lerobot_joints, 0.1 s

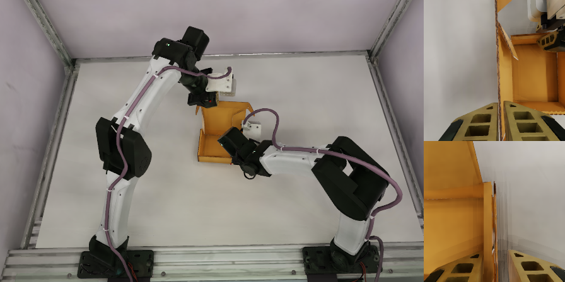R joints 47 106 57 -15 28 46, 328 -70 31, 61 -4 -79, -11 -99 -4, 16. L joints -26 131 136 -79 23 67, 413 25 179, 5 -46 -88, -99 10 -10, 1. Camera -141 21 943, 49 2 -87, -1 -100 -3
{"right_j1.pos": 47.0, "right_j2.pos": 105.8, "right_j3.pos": 57.2, "right_j4.pos": -15.1, "right_j5.pos": 28.1, "right_j6.pos": 46.4, "right_grip.pos": 17, "left_j1.pos": -26.2, "left_j2.pos": 130.9, "left_j3.pos": 136.2, "left_j4.pos": -79.2, "left_j5.pos": 22.9, "left_j6.pos": 67.5, "left_grip.pos": 1}

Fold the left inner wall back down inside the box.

{"right_j1.pos": 47.2, "right_j2.pos": 105.9, "right_j3.pos": 57.7, "right_j4.pos": -15.1, "right_j5.pos": 28.0, "right_j6.pos": 46.4, "right_grip.pos": 18, "left_j1.pos": -26.2, "left_j2.pos": 130.9, "left_j3.pos": 136.2, "left_j4.pos": -79.2, "left_j5.pos": 22.9, "left_j6.pos": 67.5, "left_grip.pos": 0}
